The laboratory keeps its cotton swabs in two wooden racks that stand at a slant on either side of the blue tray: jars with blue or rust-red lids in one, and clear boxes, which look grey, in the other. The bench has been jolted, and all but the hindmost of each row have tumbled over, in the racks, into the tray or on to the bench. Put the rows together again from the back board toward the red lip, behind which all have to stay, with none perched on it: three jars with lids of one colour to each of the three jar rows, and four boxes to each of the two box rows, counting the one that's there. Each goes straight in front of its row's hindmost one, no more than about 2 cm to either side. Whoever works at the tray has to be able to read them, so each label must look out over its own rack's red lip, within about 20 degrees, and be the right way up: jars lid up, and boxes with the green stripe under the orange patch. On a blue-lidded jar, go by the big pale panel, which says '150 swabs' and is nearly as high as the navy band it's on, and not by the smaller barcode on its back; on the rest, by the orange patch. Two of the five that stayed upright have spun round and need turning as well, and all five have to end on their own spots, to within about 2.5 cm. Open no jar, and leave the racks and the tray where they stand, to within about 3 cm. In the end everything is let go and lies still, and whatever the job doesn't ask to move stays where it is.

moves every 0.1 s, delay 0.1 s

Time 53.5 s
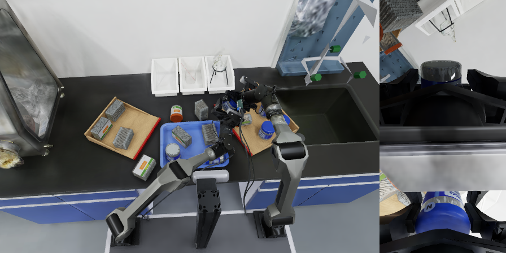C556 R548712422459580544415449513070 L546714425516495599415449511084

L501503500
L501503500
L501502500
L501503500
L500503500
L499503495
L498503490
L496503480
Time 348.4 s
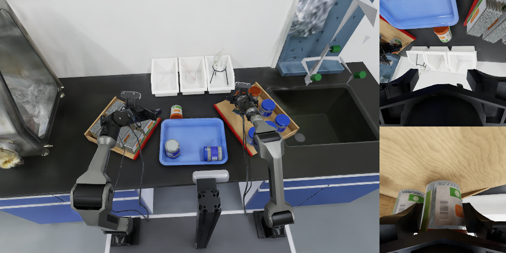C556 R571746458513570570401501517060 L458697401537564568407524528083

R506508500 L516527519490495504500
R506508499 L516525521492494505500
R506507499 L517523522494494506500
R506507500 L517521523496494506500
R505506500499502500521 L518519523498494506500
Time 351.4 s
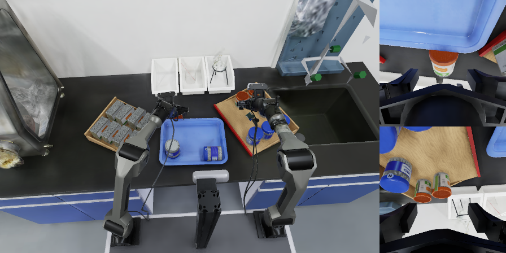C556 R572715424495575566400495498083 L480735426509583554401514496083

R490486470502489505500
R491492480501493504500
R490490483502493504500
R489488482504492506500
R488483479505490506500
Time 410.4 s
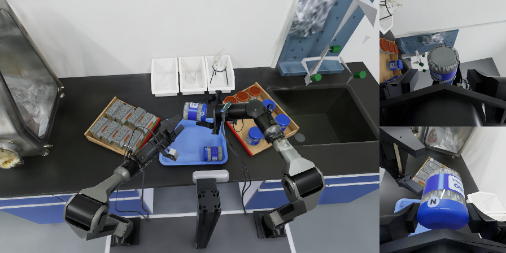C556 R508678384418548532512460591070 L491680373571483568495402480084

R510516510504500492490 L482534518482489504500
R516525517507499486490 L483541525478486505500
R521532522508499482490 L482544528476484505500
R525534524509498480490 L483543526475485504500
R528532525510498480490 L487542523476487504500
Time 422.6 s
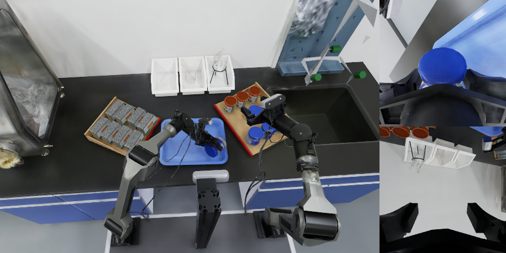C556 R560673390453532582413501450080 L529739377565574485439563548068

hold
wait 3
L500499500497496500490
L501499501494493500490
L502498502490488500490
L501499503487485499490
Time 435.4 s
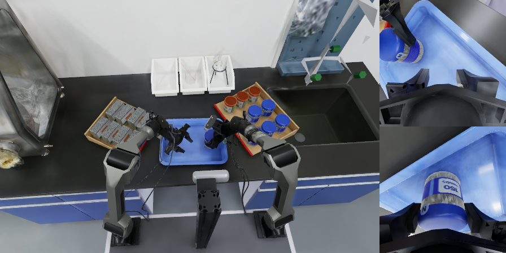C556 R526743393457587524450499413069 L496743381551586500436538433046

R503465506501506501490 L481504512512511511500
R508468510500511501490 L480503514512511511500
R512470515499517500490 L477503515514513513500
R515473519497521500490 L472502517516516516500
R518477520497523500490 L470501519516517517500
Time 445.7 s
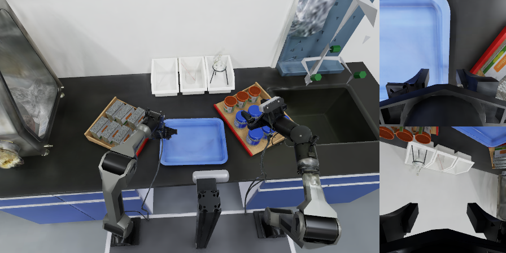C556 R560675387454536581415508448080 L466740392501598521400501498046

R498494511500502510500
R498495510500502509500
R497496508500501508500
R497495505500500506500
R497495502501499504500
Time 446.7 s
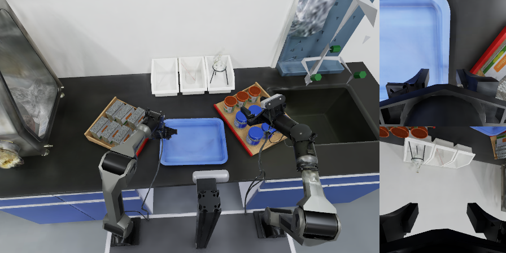C556 R560673390453532582413501450080 L466740392501598521400501498046

hold
L500508502
L500515504
L500522505
L500524506
L500523506
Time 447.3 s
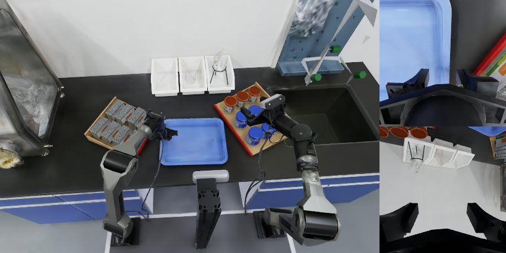C556 R560674390453532582414501450080 L466746393501598521400501499046

L500520506
L499517505
L499515505
L499512504
L499510503
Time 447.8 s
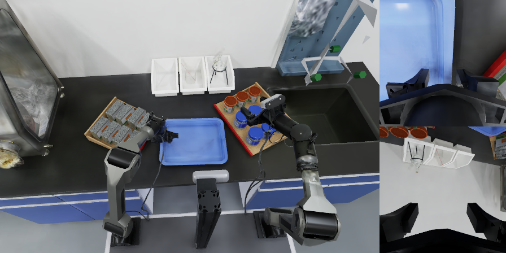C556 R560674390453532582414501450080 L466753394501598521400501499046

L498505502
L498502502
L498500501
L499500501
L499500501500500500462
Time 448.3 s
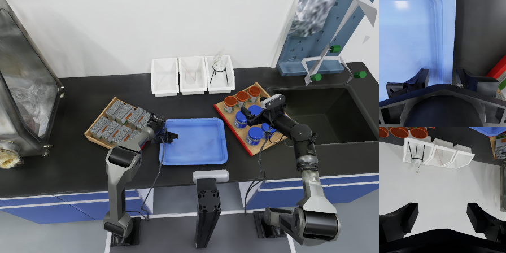C556 R560674390453532582414501450080 L466755395501598521400501499046

L499500501500500500462
L499500501500500500477
L500500501500500500490
L500500501500500500490
L500500501500500500490
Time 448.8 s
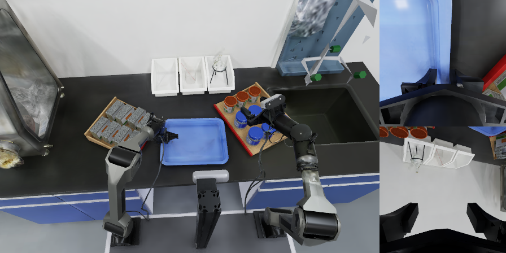C556 R560674390453532582414501450080 L466755395501598521400501498019

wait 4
L500500497
L500500493500499500490
L500500490
L500501487500498500490
L500501486500497500490
L500501485
L501501485499499501490
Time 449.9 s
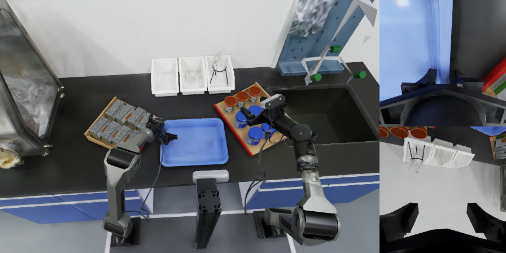C556 R560674390453532582414501450080 L465755392501598522400502494019

L501501485499499501490
L502501487
L502501490
L501501492
L501500493
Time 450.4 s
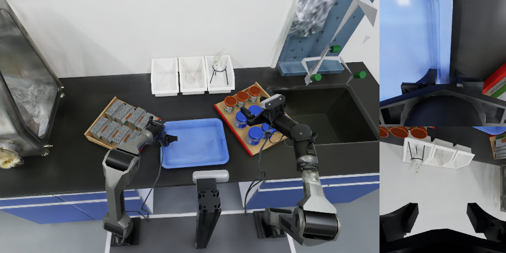C556 R560674390453532582414501450080 L465755390501598522400503491019

L501501493499502502528
L501501493499502502528
L501500494499502501518
L501498497
L501497499
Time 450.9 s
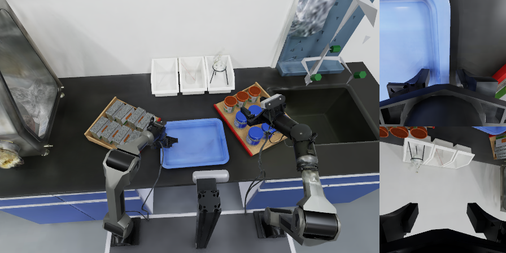C556 R560674390453532582414501450080 L465756389499598521400501493045

L501498499
hold
hold
hold
L501490498
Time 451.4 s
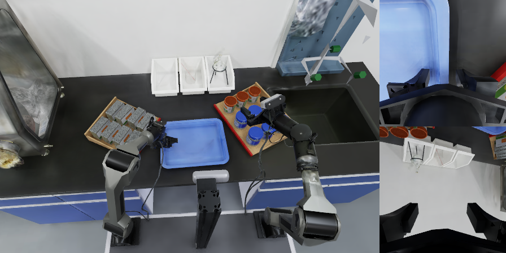C556 R560674390453532582414501450080 L465755388499598521400501494045

L501481496
L501467493
L501457492
L501452492
L501452491
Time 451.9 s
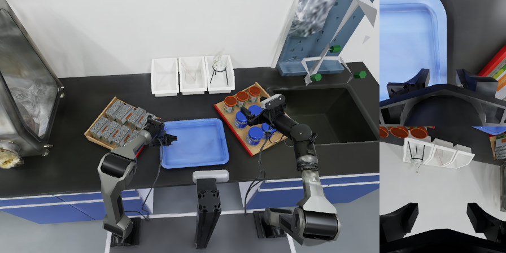C556 R560674390453532582414501450080 L465742385499598521400500494045

L501469494
L501486497
L502498500
L502501502
L502501502
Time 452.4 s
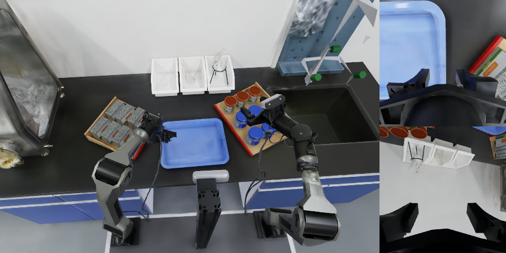C556 R560674390453532582414501450080 L465734384499598521400501494045

L502500502
L501501502
L501501501
L500502501
L500502500
L500502500
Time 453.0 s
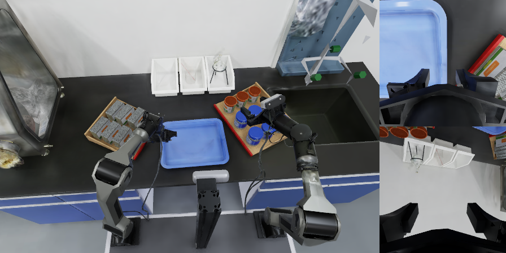C556 R560674390452532582414501450080 L466734384500598521400501494045

hold
hold
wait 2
L501490502503502497540
L502481504505504493540
L502468506509507489525
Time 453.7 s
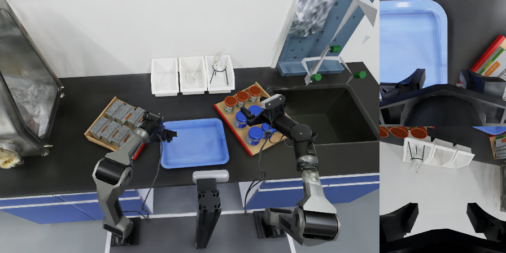C556 R560674390452532582414501450080 L467733384502598521400503496079

L501458509513509486506
L499453509516510485500
L498453508518511485500
L496454506519511486500
L495454506521510487500
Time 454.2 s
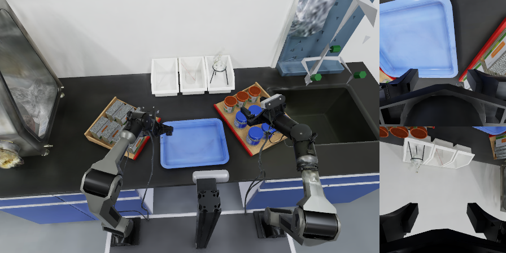C556 R560674390452532582414501450080 L467718386522591534402519511084

L494453507523509488500
L492452507524508489500
L490451508525506490500
L489449508526504491500
L486448509527502493500
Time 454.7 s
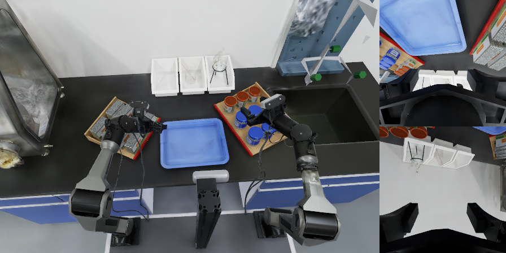C556 R560674390452532582414501450080 L463699386540574555409524533084

L484447508528500494500
L481448507528498495500
L479449506528497496500
L476455503527495497500
L473460500526494498500
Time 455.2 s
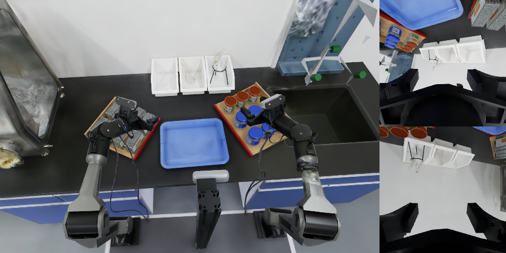C556 R560674390452532582414501450080 L457682385543553573411513543084

L477472500520493498500
L482481502514493498500
L485488504509493496500
L486491504507494496500
L486492504507494496500
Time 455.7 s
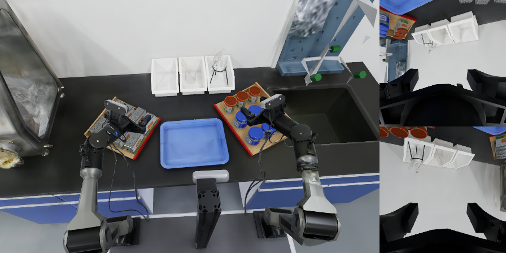C556 R560674390452532582414501450080 L451675382540538584410501543084

L487492505507494496500
L489493506505494496500
L491493507503495495500
L493494507502495494500
L494495507502496494500
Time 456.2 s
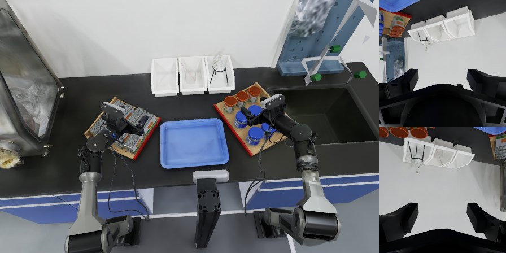C556 R560674390452532582414501450080 L449674381537534586409496541084

L494495507501496494500
L494496508501496495500
L495497507501496496500
L497499506500498497500
L498501504
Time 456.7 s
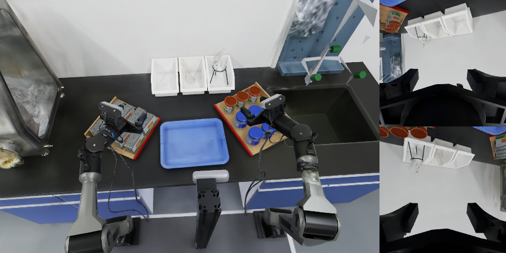C556 R560674390452532582414501450080 L448672383536531588407499538084

L500502502
hold
hold
hold
hold
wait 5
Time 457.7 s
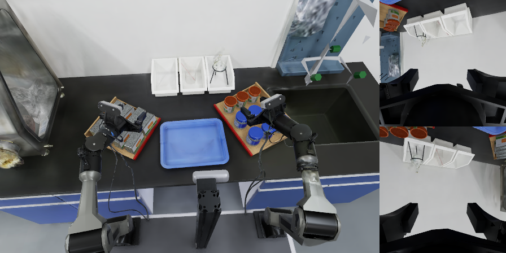C556 R560674390452532582414501450080 L447672383536531588407500538084

hold
hold
hold
hold
hold
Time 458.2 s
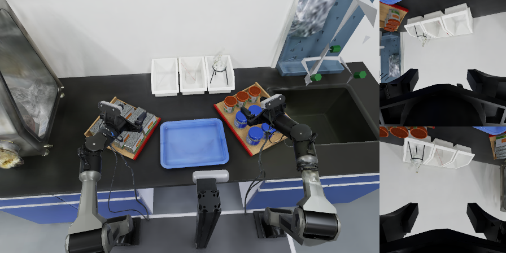C556 R560674390452532582414501450080 L447672383536531588407501538084

done
